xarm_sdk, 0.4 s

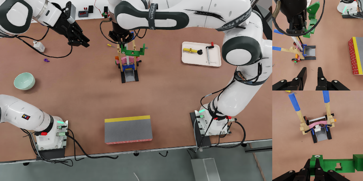R 332 19 372, -3 2 -100, -18 -98 -2, 11. L 279 185 469, 0 -52 -85, -100 -2 1, 26. Camera -264 -18 1050, 42 -2 -91, -8 -100 -1
right.set_servo_cartesian([331.8, 18.6, 372.3, -179.0, 1.9, -10.4])
right.set_gripper_position(105)
left.set_servo_cartesian([279.1, 184.9, 469.0, 179.2, -31.6, -88.6])
left.set_gripper_position(246)

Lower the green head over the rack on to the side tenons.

right.set_servo_cartesian([403.5, 58.4, 396.6, -180.2, -0.6, 1.0])
right.set_gripper_position(3)
left.set_servo_cartesian([276.6, 187.3, 470.7, 179.6, -30.9, -88.5])
